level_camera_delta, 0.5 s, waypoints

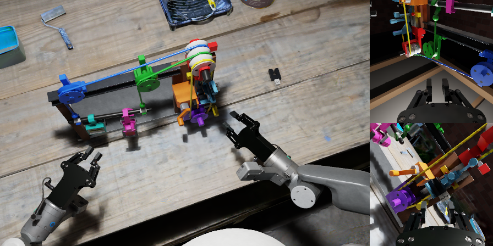R 124 841 357, -70 1 72, 43 -79 43, 35. L -214 768 242, 56 -12 82, -83 0 56, 18. Camera 1067, 0 92 39, 100 0 0

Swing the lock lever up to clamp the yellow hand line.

R470512490511505487501 L448507473500499500501
